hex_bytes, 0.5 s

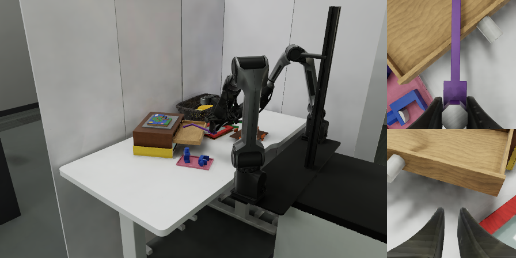R 120 548 1378, -85 50 -15, -18 0 98, 13. L 86 506 1218, -26 91 32, 76 -1 65, 18. Camera 636, 0 38 92, 100 -1 0

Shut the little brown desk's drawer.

7FF8057FD7F380580CE187B185C7D38AB80469FF6B
